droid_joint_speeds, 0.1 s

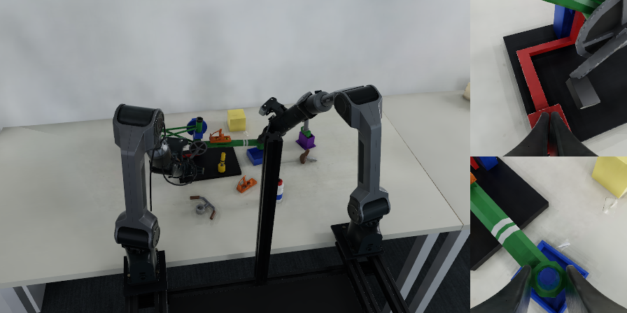R joints 13 110 -64 58 30 -80, 411 -109 95, 36 50 -78, 74 -66 -8, 26. L joints -21 103 -29 0 -24 -1, 345 172 48, 65 -23 -72, -33 -95 0, 0. Camera -688 184 1000, 74 -13 -66, -16 -99 2

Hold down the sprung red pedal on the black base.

[-0.01, 0.02, 0.01, 0.08, 0.02, -0.08, 1.00, 0.00, 0.00, 0.00, 0.00, 0.00, 0.00, 1.00]
